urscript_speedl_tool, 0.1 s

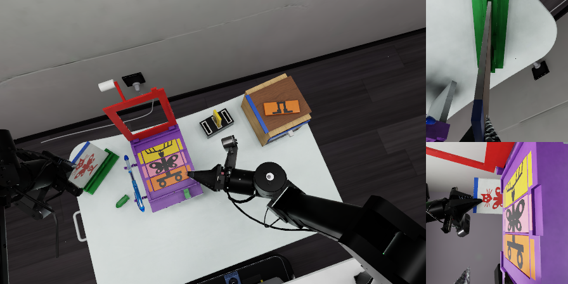R -38 651 72, -98 13 16, 14 99 6, 26. L -328 647 94, 18 94 29, -85 -1 53, 4. Camera 807, 1 97 23, 100 -1 0

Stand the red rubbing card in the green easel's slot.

speedl(in_tool([0.000, -0.006, 0.001, 0.00, 0.00, 0.00]), a=5) # right
rq_move(179) # right
speedl(in_tool([-0.003, 0.000, -0.003, 0.00, 0.00, 0.00]), a=5) # left
rq_move(255) # left
